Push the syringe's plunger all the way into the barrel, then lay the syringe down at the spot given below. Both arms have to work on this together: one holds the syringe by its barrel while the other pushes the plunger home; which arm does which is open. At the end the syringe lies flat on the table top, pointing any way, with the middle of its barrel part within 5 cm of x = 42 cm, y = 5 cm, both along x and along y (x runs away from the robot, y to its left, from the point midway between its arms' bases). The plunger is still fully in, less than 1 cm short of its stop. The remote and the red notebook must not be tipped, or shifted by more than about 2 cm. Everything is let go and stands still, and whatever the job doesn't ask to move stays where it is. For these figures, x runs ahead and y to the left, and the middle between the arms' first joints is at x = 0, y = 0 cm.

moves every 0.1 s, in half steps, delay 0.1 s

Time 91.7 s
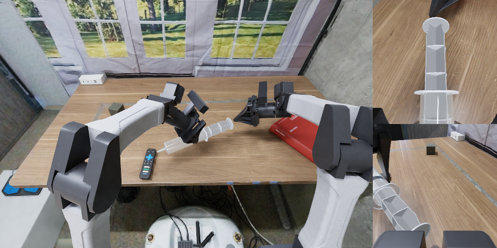C546 R544630381411534531532498595000 L504632360564572527540499408043

R451482456490506500500
R454478458490508500500
R443476452490504503500
R436478449490502503500
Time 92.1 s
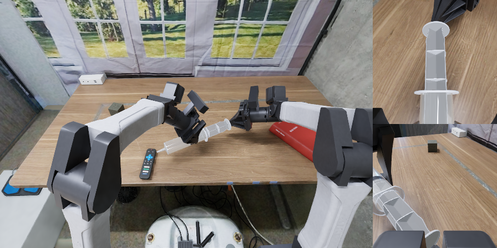C546 R539632378412536532534498594000 L504632360564572527540499408043

R433476449491500505500
R434476451491500505500
R439476452491500505500
R455476457492500504500
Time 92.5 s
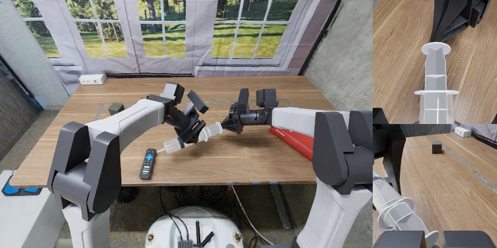C546 R528632374413537532534499594000 L504632360564572527540499408043

R461476459493500505500
R464476461496500505500
R464476461
R467476464
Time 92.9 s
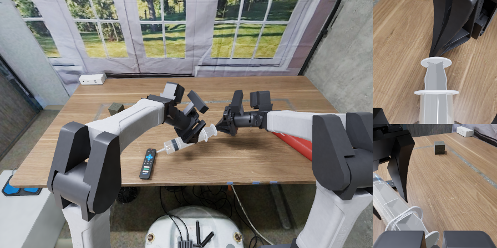C546 R523633372413537532535500594000 L504632360564572527540499408043

R472476465
R473476466
R473476466
R475474467
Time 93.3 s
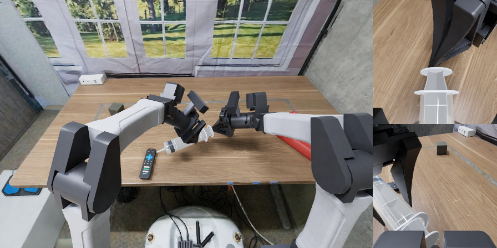C546 R520633370413537532535501594000 L504632360564572527540499408043

R478474470
R481474469
R482474471
R487474472
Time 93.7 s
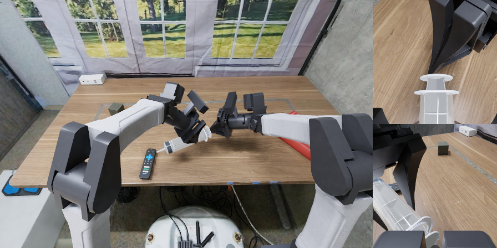C546 R518633370413538532535501594000 L504632360564572527540499408043

R487474472
R487474472
R487474472
R487476472
R484476475499496504500
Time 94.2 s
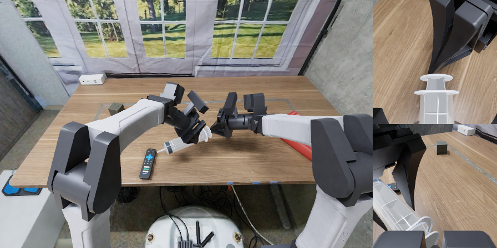C546 R519633369414538534537501593000 L504632360564572526540498408043

R482478478498494506500 L496502505
R482484481498492506500 L496502505
R482488484498490506500 L496502505
R482492484498490506500 L496502505
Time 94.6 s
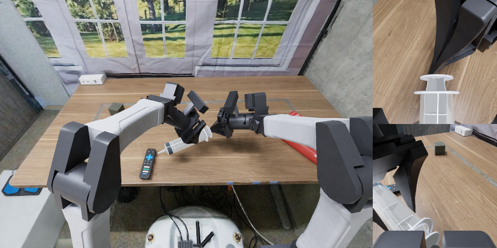C546 R519631369415538536539500592000 L504632360565571526539498408043

R482492484498490506500 L496502505
R502490491498490506500 L496502505
R521486499498490506500 L496502505
R544470509499490507500 L499512507
R564452528505492507500 L502520514
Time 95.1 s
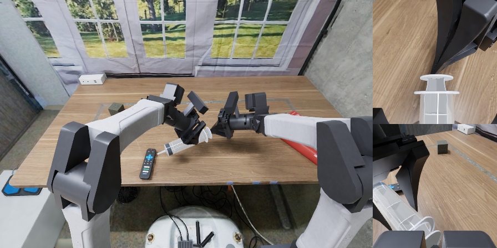C546 R519631366414539532537505593000 L504632359565572525539497408043

R573446543510496503500 L502530514
R571450551516500500500 L498554506
R566464552515504497500 L496570499495496506490
R558480546512506494500 L494570495495496506490
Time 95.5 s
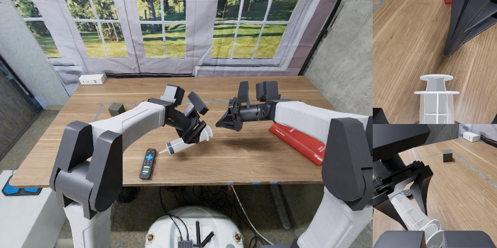C546 R525620367410535527531508595000 L505635362566570528539500408043

R547500540509508492500 L494560495495498506490
R543514536506508492500 L494548498496498505490
R540522534503510492500 L494540501496498505490
R540524534503510492500 L494534498496496505490
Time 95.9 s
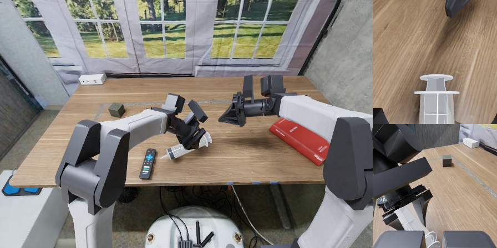C546 R526616368409533526529505595000 L505643361566570527539499408043

R541524535503510492500 L494532498496496505490
R541524535503510492500 L494530498
R535524530502510491500 L496530499
R521522519501508493500 L496528499498498506490
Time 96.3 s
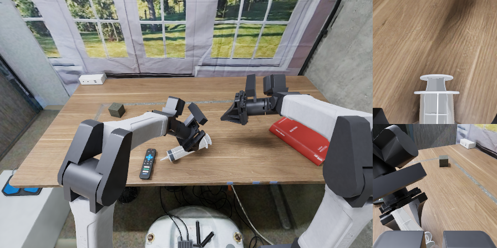C546 R530617371410533529531503595000 L505646361566570527539499408043

R510516510499504494500 L494526498498498506490
R505508507 L494528498496498505490
R503504505 L494528498496496505490
L494528498496496505490
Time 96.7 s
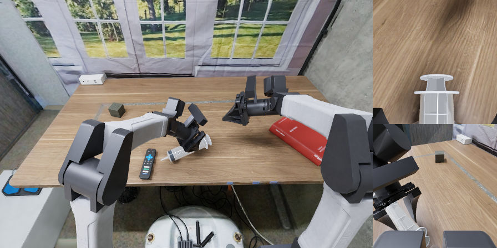C546 R531619372412535530533502594000 L505646362566570528539500408043

L492526497495496506490
L492526497495498506490
L492526497495498506490
L492526497495496506490
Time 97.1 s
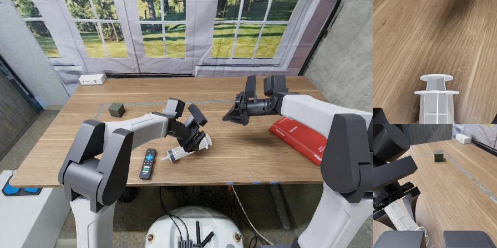C546 R531619373412536531533502594000 L505647362566570528539500408043

L492522497496496505490
L494514498496498505490
L494510498
L496506499
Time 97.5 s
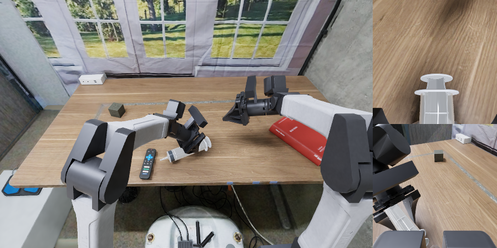C546 R532619373412536531534502594000 L505649361565571527539499408043

L496506499
L496506499
L496506499
L497506500
L497504500
L497504500
L497504500
L497504500
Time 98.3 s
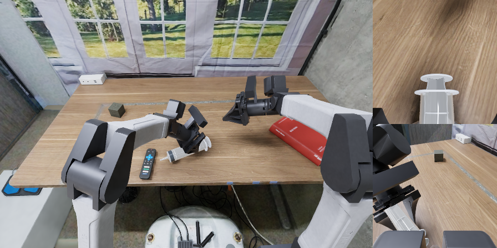C546 R532619373412536531534502594000 L505649361565571527539499408043

L498504499
hold
L497504500500498500532
L498504499500498500532
L498504499499498502530
L503490500502500497509
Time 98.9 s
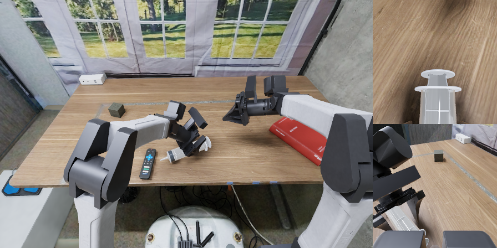C546 R532619373412536531534502594000 L504652361563573526541498409070

L508474506507502495500
L508474506507502495500
L508474506507502495500
L508476503507502495500
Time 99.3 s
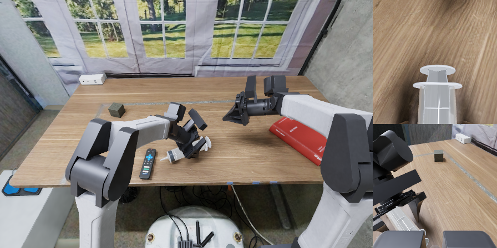C546 R532619373412536531534502594000 L503653360562574526541498409074

L508476503505502494500
L506478499504502495500
L504484501
L503470500
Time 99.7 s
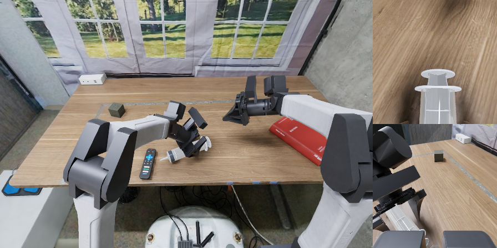C546 R532619373412536531534502594000 L504651361563572527540499408074

L501456498
L493416499
L493378509507500498500
L489372520512500494500
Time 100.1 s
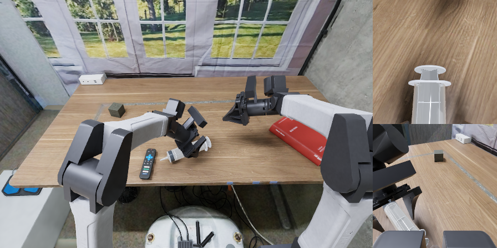C546 R532619373412536531534502594000 L503646357562575522540494409074

L483386522515500494500
L485434516511500496500
L484472518506500499500
L488492518
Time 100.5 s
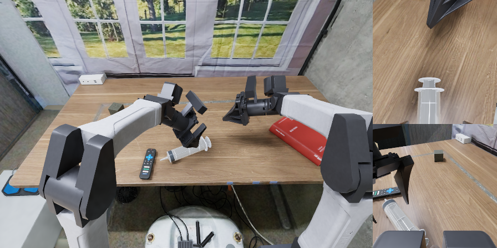C546 R532619373412536531534502594000 L502630357565572525539497408074

L489492520
L491492521
L491494521
L492498517
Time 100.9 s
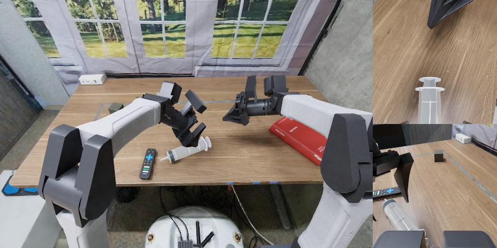C546 R532619373412536531534502594000 L502629358565572526539498408074

L494506511
L499510504
L500514500
L500512500
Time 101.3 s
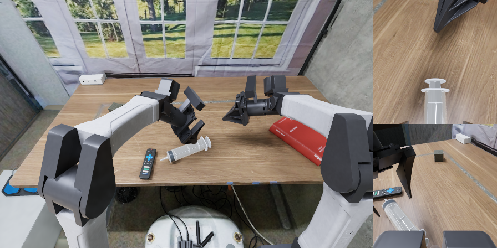C546 R532619373412536531533502594000 L501628359565571527539499408074

L500508500
hold
hold
hold
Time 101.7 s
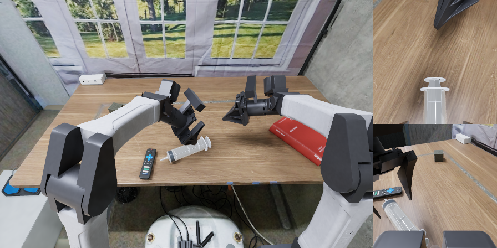C546 R532619373412536531533502594000 L501629359564572526539499408074

hold
hold
hold
hold
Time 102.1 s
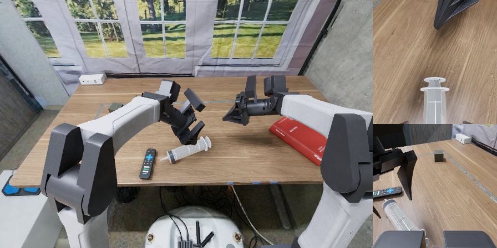C546 R532619373412536531533502594000 L501629359564572526539499408074

hold
hold
hold
hold
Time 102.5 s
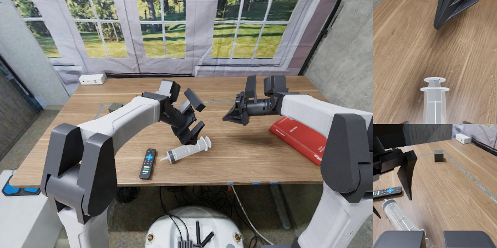C546 R532619373412536531533502594000 L501629359564572526539499408074

hold
hold
hold
hold
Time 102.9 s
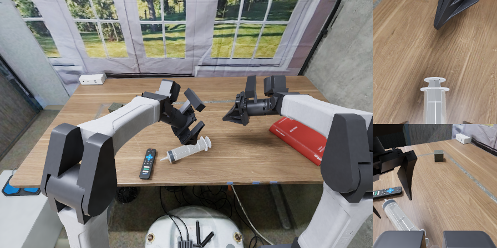C546 R532619373412536531533502594000 L501629359564572526539499408074

done
